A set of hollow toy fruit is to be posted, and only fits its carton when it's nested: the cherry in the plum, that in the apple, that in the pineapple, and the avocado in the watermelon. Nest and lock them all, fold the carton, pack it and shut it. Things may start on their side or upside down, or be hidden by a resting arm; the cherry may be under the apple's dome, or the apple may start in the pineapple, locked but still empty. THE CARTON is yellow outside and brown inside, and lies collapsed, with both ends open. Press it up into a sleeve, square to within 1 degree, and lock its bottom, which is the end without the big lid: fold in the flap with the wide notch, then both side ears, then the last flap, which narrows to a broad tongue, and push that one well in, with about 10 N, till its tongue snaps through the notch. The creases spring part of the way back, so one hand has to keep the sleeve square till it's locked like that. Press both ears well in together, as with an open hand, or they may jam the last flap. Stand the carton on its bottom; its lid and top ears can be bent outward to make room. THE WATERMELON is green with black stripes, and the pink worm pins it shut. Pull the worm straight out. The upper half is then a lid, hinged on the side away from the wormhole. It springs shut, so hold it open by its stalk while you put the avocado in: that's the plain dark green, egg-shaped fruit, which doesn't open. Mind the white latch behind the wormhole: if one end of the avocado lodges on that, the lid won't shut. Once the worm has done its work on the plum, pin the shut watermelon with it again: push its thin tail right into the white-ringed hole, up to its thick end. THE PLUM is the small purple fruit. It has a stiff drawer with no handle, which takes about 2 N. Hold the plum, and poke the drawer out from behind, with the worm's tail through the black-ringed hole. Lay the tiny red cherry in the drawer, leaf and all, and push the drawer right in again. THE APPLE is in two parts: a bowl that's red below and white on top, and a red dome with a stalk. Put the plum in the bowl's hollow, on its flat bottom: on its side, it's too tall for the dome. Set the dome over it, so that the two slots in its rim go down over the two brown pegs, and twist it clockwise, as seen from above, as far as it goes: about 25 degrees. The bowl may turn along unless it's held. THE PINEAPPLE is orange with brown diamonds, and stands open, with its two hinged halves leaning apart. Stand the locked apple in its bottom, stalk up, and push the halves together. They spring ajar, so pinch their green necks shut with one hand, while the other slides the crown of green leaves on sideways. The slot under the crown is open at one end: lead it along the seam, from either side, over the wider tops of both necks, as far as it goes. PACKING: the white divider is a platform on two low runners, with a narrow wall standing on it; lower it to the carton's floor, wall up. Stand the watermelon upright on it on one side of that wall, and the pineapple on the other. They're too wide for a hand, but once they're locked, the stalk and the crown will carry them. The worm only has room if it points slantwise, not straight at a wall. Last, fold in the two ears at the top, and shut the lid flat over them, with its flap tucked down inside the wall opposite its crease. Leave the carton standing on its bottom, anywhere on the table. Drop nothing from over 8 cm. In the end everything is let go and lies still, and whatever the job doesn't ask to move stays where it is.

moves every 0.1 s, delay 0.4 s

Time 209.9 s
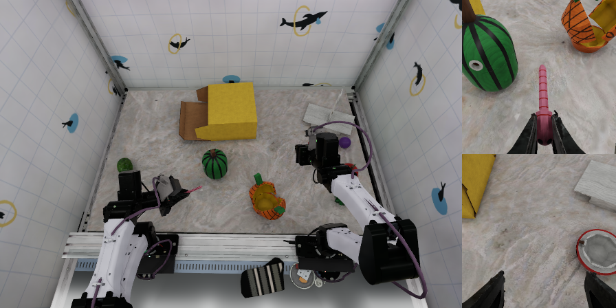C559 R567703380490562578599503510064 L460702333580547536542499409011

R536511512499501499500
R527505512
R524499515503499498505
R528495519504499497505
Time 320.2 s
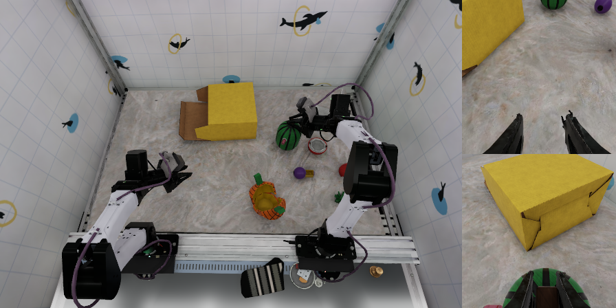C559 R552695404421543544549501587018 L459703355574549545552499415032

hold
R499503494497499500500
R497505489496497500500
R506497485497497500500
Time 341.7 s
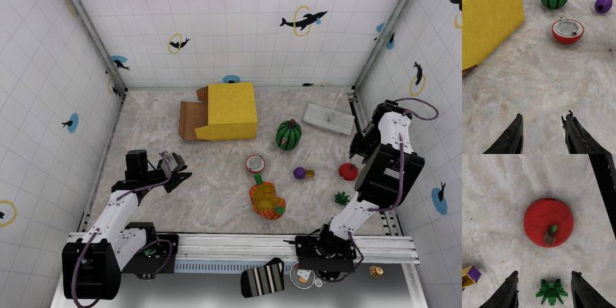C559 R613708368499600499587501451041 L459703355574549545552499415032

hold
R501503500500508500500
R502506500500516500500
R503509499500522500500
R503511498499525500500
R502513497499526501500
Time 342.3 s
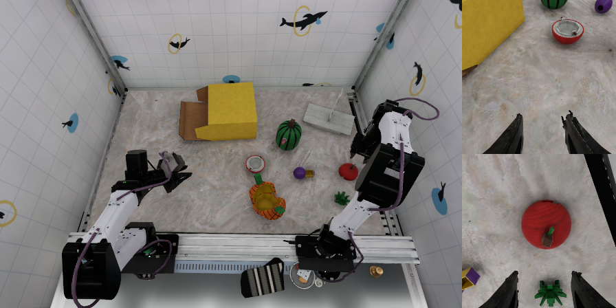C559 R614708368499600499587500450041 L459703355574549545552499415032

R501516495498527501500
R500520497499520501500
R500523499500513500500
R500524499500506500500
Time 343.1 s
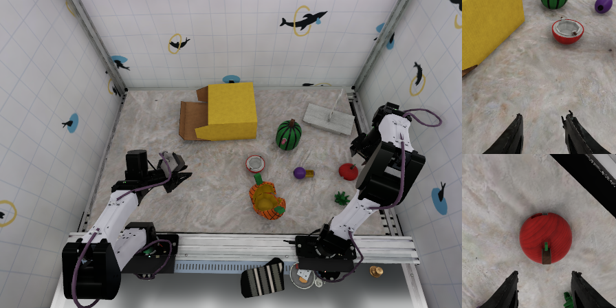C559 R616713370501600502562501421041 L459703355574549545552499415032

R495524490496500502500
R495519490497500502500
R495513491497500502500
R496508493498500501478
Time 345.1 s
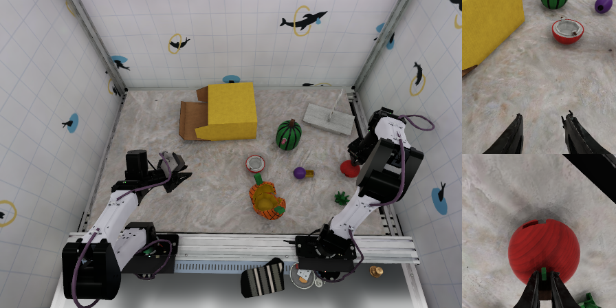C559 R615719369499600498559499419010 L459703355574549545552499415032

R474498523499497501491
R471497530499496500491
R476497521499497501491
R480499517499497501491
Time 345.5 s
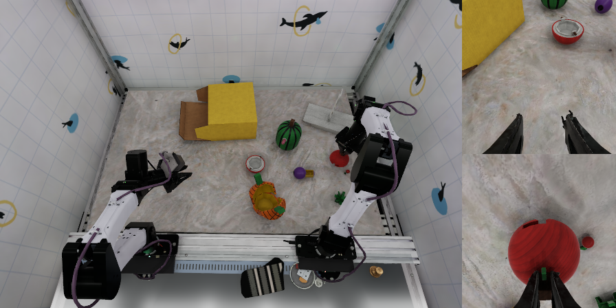C559 R605717379500600500566500425010 L459703355574549545552499415032

R485499514500498500491
R486499518
R486499516501498500491
R489502511
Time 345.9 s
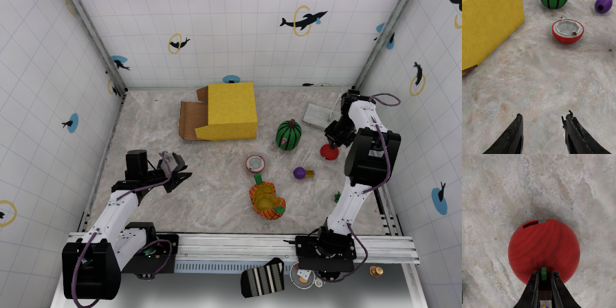C559 R597718388500600500569500428010 L459703355574549545552499415032

R494503505
R497505504
R497506503
R497508500
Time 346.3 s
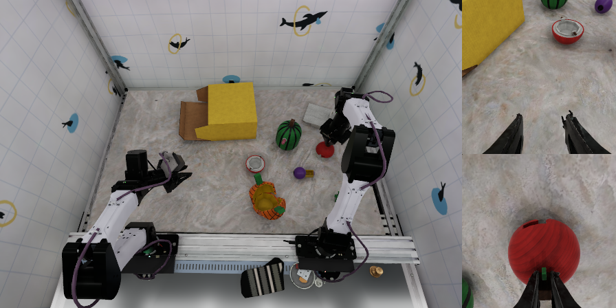C559 R594720392500600500570500429010 L459703355574549545552499415032

R496509499498499501491
R496510498
R496509498
R496507498
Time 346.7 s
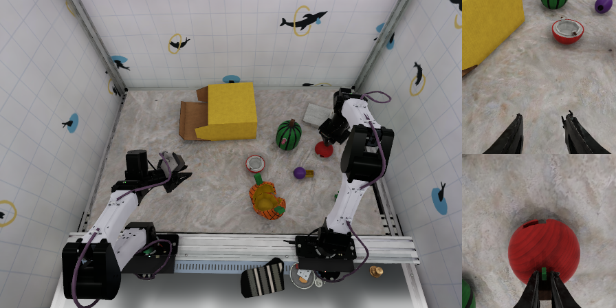C559 R594720392500600501570501429010 L459703355574549545552499415032

R496504500
R497501501
R497501502
R497501501
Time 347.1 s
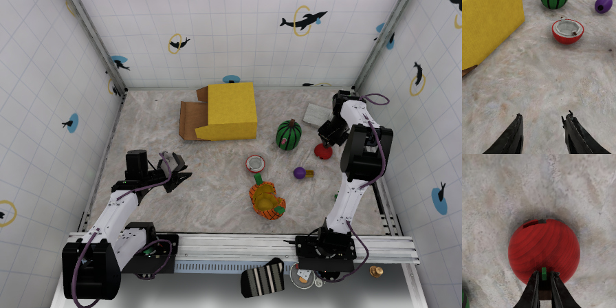C559 R594723391500600499570500429010 L459703355574549545552499415032

R497501501
R497501501
R497501501
R497500501
R497500501
R498499501
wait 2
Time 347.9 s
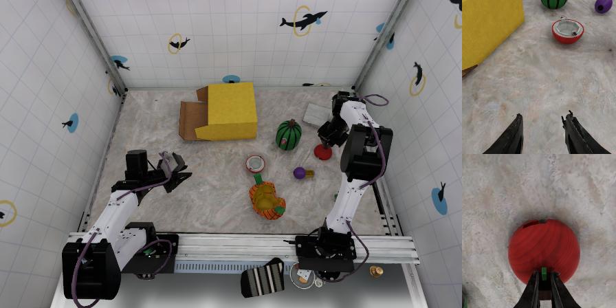C559 R594724391500600499570500429009 L459703355574549545552499415032

hold
R499499500500500500514
R499499500500500500507
hold
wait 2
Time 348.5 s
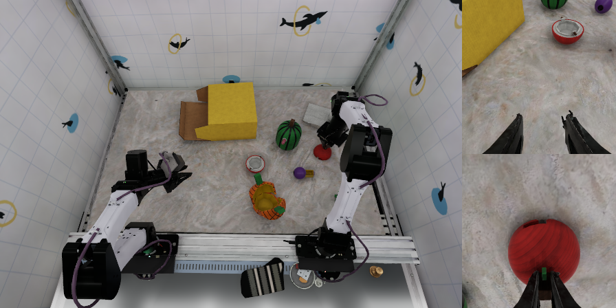C559 R593724391500600499571499429010 L459703355574549545552499415032

hold
hold
R500499500500500500515
R500499500500500500515
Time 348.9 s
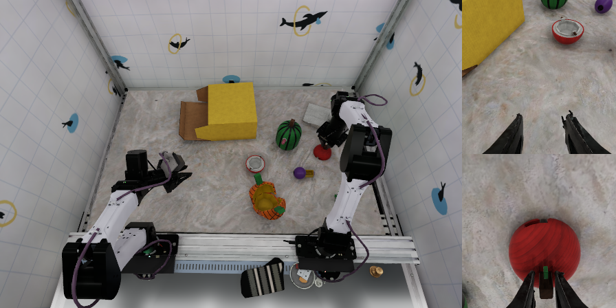C559 R593724391500600499571499429016 L459703355574549545552499415032

R500499500500500500508
hold
hold
hold
R499499495497500501500
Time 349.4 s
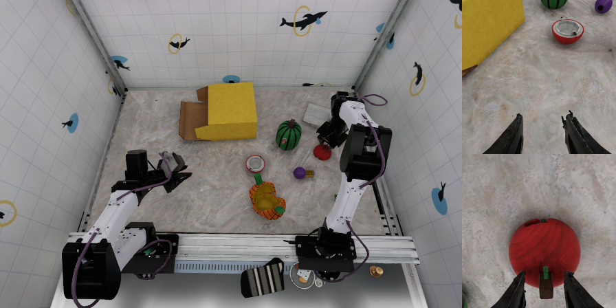C559 R593724391500600499571500429030 L459703355574549545552499415032

R498499489494500501500
R498488489495500501500
R499478490495500501500
R501469499500496500500
R503464507504492499500
R512470492504492499500
R520475476502492498500
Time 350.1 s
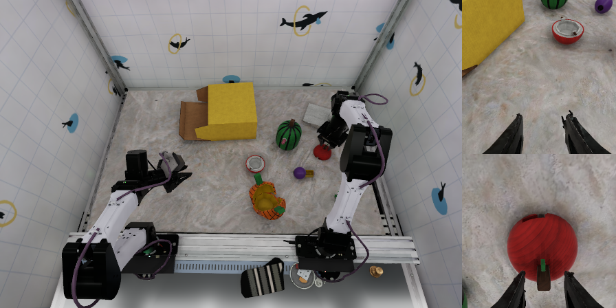C559 R593722390499600497571498429030 L459703355574549545552499415032

R518481473501494499500
R524488467501493498505
R527496465502490498505
R529502463502488497500
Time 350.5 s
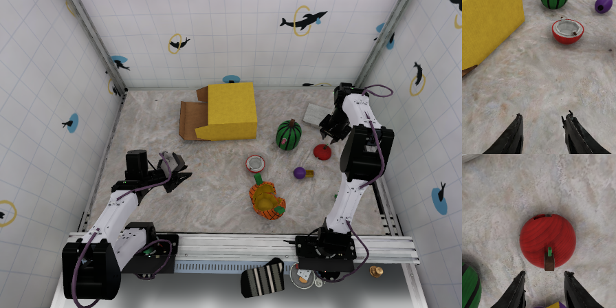C559 R594715393500600500574500433030 L459703355574549545552499415032

R532501470506486496500
R530499477508485495500
R527498482508486495500
R524498486508487495500
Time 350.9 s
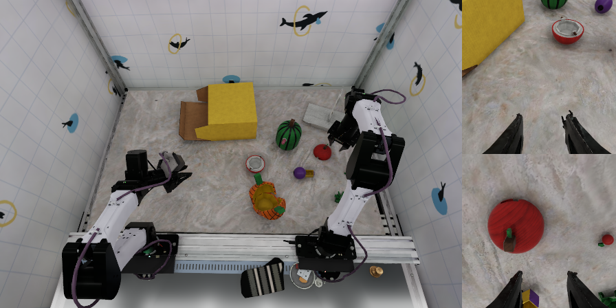C559 R600713382499600498578500437035 L459703355574549545552499415032

R520498489507490496505
R516498490505492496505
R513497492505495497500
R511497492504496497500
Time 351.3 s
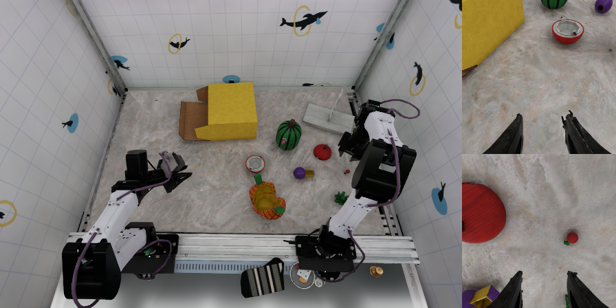C559 R607715373500600501584501446035 L459703355574549545552499415032

R511496491504497497500
R511496492504497497500
R511496492504498497500
R510496492504498497500
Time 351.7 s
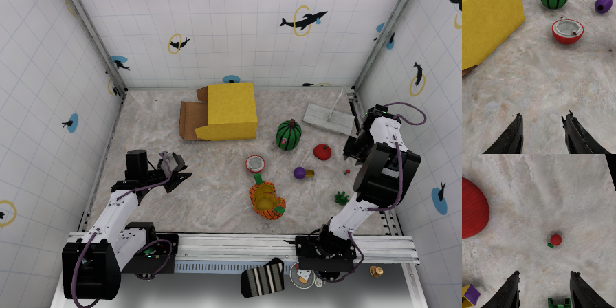C559 R611716370501600503587501451039 L459703355574549545552499415032

R507496494504499497500
R506496496504499497500
R505495498504499498500
R505496499504499498500
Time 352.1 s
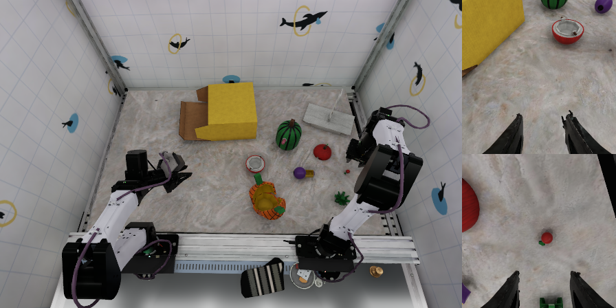C559 R613716367501600503588501453039 L459703355574549545552499415032

R505496498504500498500
R505496498504500498500
R504496499503500498500
R502497501
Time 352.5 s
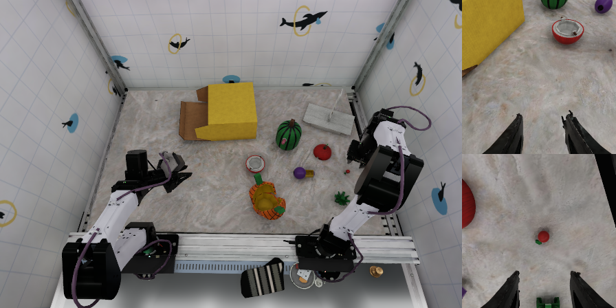C559 R614716367501600503589500454039 L459703355574549545552499415032

hold
hold
hold
hold
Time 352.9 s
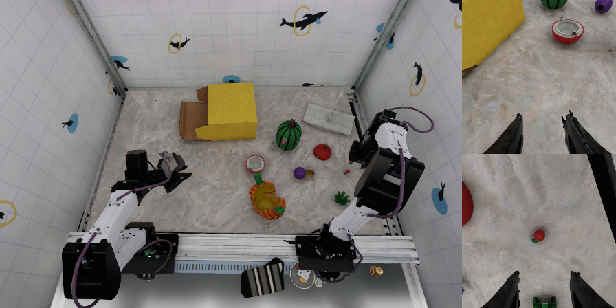C559 R614715366503600506589500454039 L459703355574549545552499415032

hold
R500503500499507501500
R500505501498515501500
R500508502498522502500
R500511503497526503500
R501513503496528503500
R501515503495529503500
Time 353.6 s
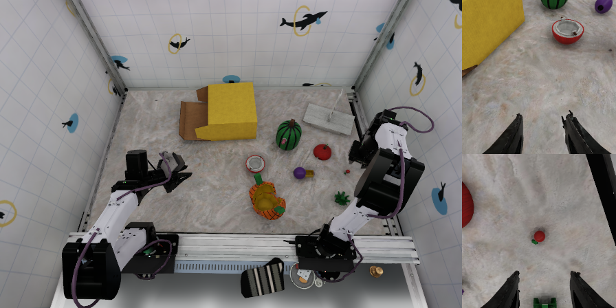C559 R615715366503600506588501452039 L459703355574549545552499415032

R501515505496530503500
R502513507496530502500
R502512508497530502500
R502512509497530502500
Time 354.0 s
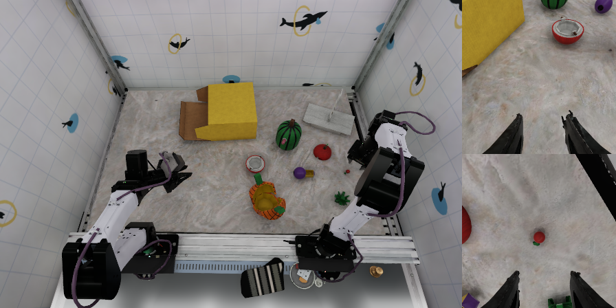C559 R614717366502600504575501434039 L459703355574549545552499415032

R503513509498522501500
R504515511500514500500
R503517511500508500500
R502519508500505500500
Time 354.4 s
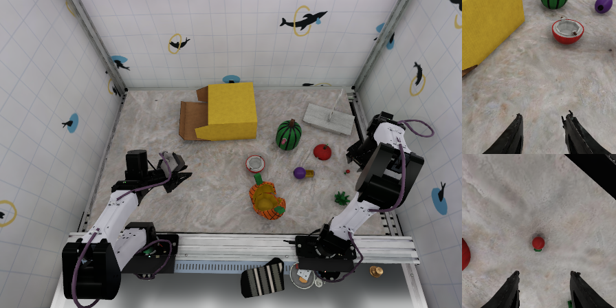C559 R615720366500600501555501416039 L459703355574549545552499415032

R500522504498503501500
R499524501497503501500
R498524500497502502500
R498523499497502502500
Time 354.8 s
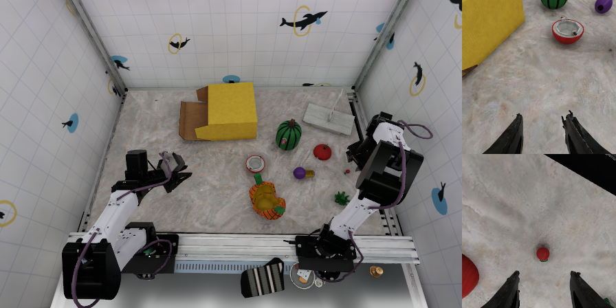C559 R616722368501600503544502410039 L459703355574549545552499415032

R498521499497502501500
R497520498496502502500
R496520497496502502500
R496520495495502502500
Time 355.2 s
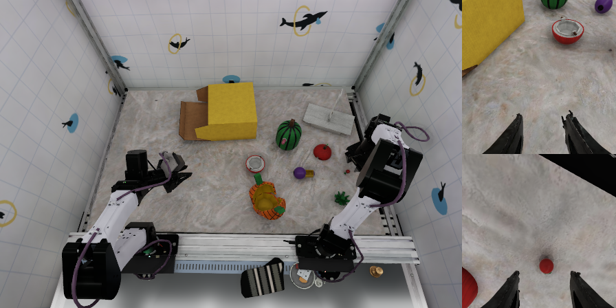C559 R616726369501600503543503410039 L459703355574549545552499415032

R495518494495502503500
R496516496495502502500
R496513497496502502500
R497513497496502502500
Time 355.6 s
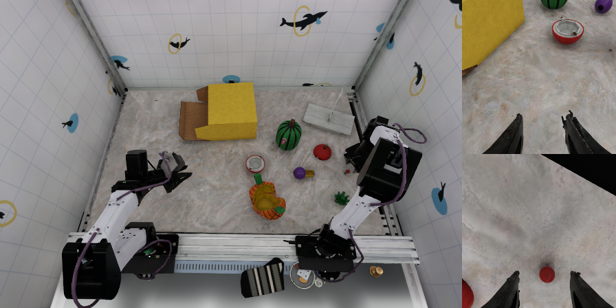C559 R616729369501600503543503410039 L459703355574549545552499415032

R496512496496502502500
R496512496495502502500
R496510496496501502500
R497506498
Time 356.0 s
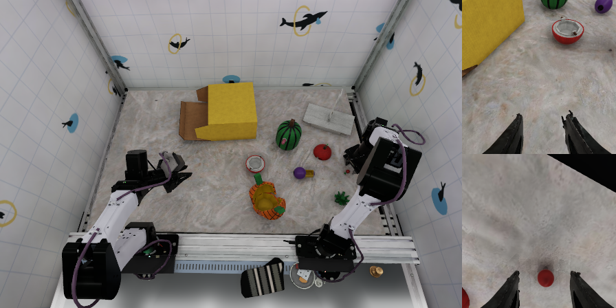C559 R616730369501600503542502409039 L459703355574549545552499415032

R499501499
hold
hold
R499500499499500500495
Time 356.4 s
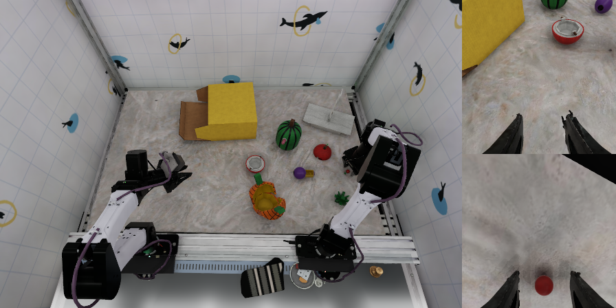C559 R616733368500600500541500409039 L459703355574549545552499415032

R499500499499500500495
R499500499499500500494
R500499499500500500494
R501499499500500500494
R501499499500500500494
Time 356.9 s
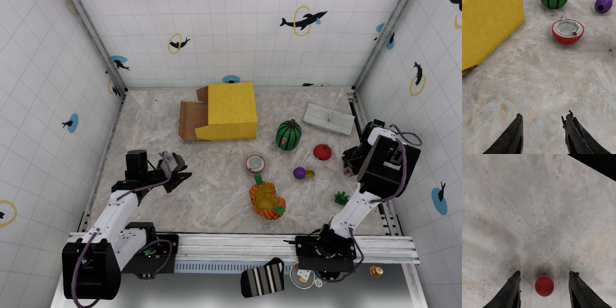C559 R615733368499600500541500409036 L459703355574549545552499415032

R501499499500500500494
R500499499500500500494
R500499499500500500495
hold
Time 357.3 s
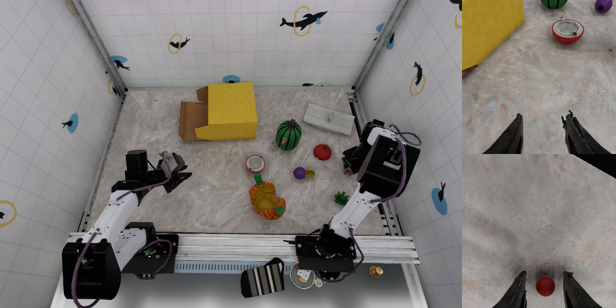C559 R615734368499600500541500409028 L459703355574549545552499415032

hold
hold
hold
R497499494497500501495
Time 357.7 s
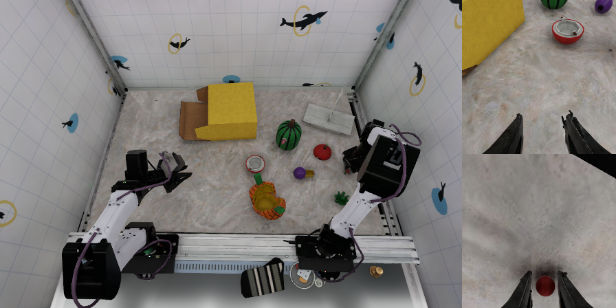C559 R615734368499600500541500409020 L459703355574549545552499415032

R495499488495500503495
R496487494498501501494
R499476503501501499494
R486471506503505498495
R475468508505509497495
R465469506505511497507
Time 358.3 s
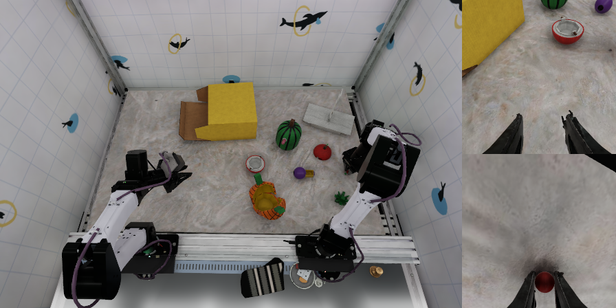C559 R614733366498600497541498409015 L459703355574549545552499415032

R459475501503514498500
R457484495501517500500
R456487493500519500500
R468490494500516500500
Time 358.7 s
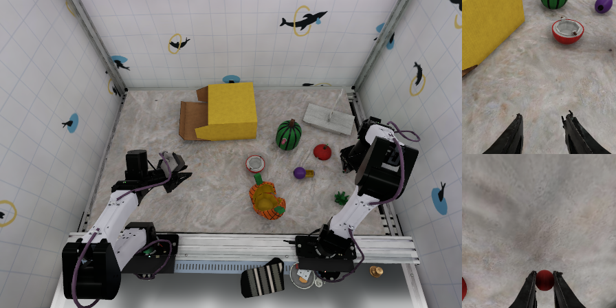C559 R609728367498600497538498408014 L459703355574549545552499415032

R468488495501516500500
R468489495501516500500
R466488495501515500500
R469489496501514500500
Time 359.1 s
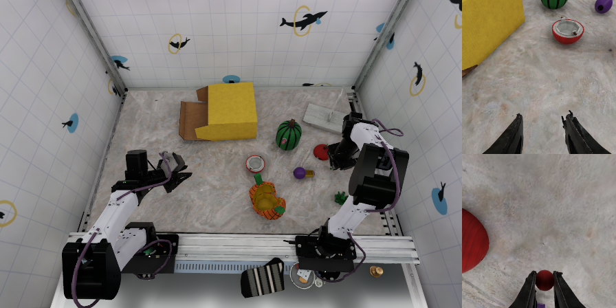C559 R595723367499600498528498404014 L459703355574549545552499415032

R481491496501512500500
R485492495501511500500
R486492496501509500500
R485492496501507500500
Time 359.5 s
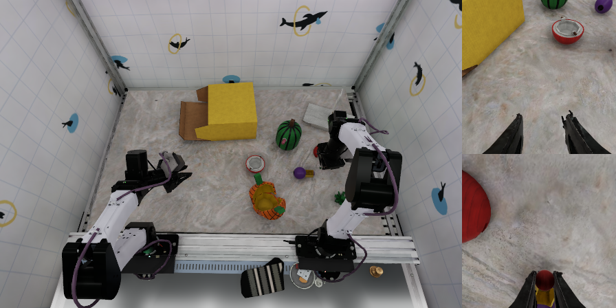C559 R585721367500600498517498401014 L459703355574549545552499415032

R486492496501506500500
R489492496501506500500
R489492497502505500500
R490492497502505500500
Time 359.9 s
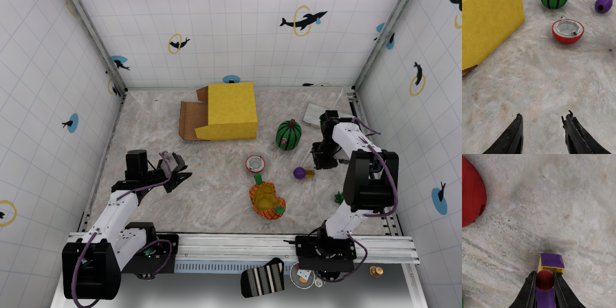C559 R580720366500600498508498400014 L459703355574549545552499415032

R489492498502504500500
R492493497501504500500
R495493497
R498494498
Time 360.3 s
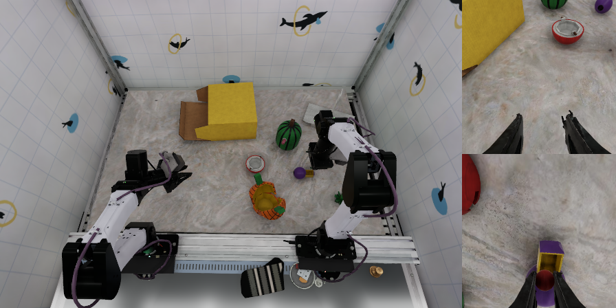C559 R576720366500600498504498400014 L459703355574549545552499415032

R499494499
R498494499
R498493499
R499494500
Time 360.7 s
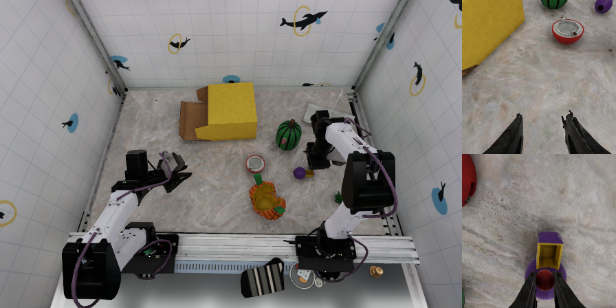C559 R574720365500600497501497400014 L459703355574549545552499415032

R499496500
hold
hold
hold
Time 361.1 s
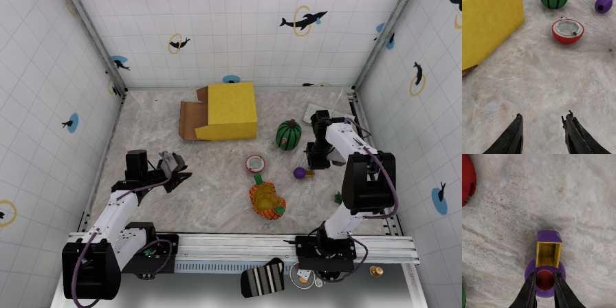C559 R574719365500600498500498400014 L459703355574549545552499415032

R501503502502503500500
R502507503502506500500
R503511501502506500500
R504515500501506500500
R503515502502504500500
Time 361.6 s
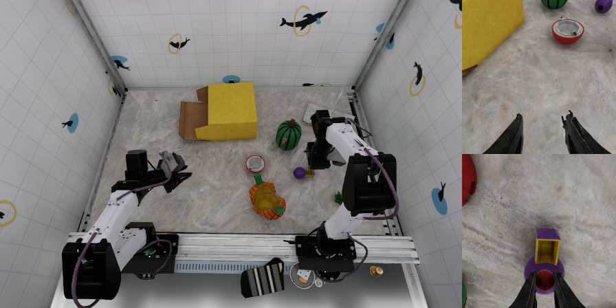C559 R574718365500600498500498400014 L459703355574549545552499415032

R502513505503503500500
R502513506503502500500
R502513507503501500500
R502514505
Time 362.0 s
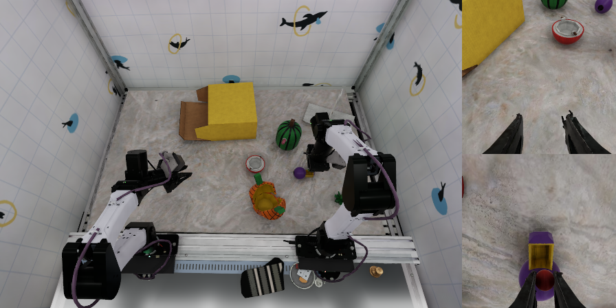C559 R574720363500600497495497400014 L459703355574549545552499415032

R502515503501501500500
R502513503
R502510504
R502509504500501500514
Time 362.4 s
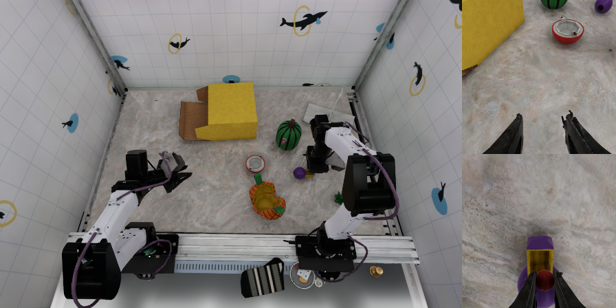C559 R574722363500600498494498400014 L459703355574549545552499415032

R502509503500501500509
R502509503
R502509503
R502509502
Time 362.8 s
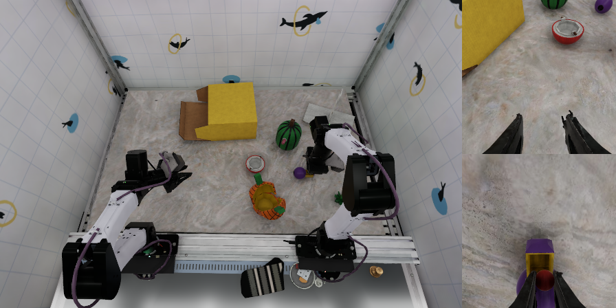C559 R574724363500600498494498400016 L459703355574549545552499415032

R502507501
R501504501
R501501496498500500500
R501500491496500500500
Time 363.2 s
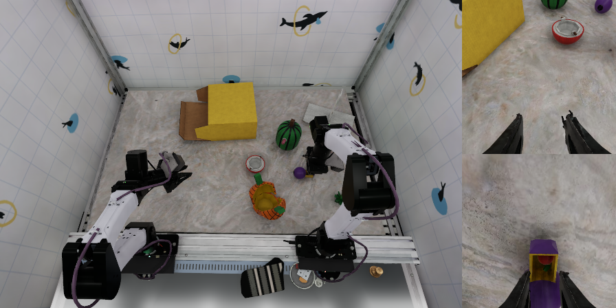C559 R574724364500600499494499400023 L459703355574549545552499415032

R501492491496500500500
R501484491496500500500
R501475491496500500500
R500468495
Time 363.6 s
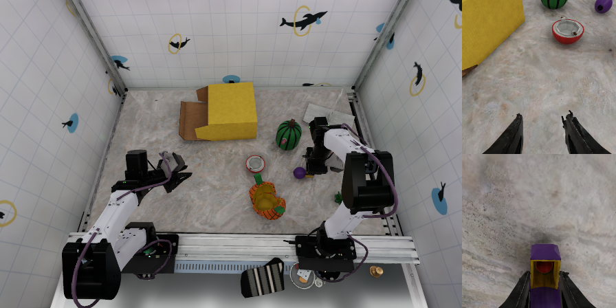C559 R574726364500600498493498400023 L459703355574549545552499415032

R500463502501500500500
R500461505504500500500
R500468502503500500500
R500476499
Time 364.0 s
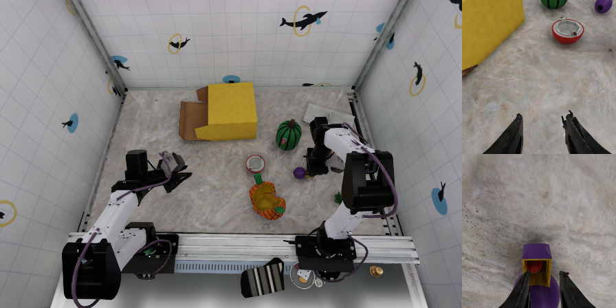C559 R575724362500600495493495400023 L459703355574549545552499415032

R500483496
R500485496
R500485497
R500486498
